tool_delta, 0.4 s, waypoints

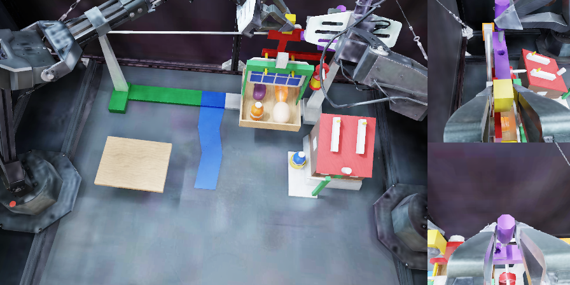R 250 470 509, 9 41 91, 100 -1 -10, 15. L 164 506 523, 90 42 -9, -8 -4 -100, 17. Camera 838, 2 90 44, 100 -2 0

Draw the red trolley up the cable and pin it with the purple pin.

R502499497502501500494 L503494505501501502493
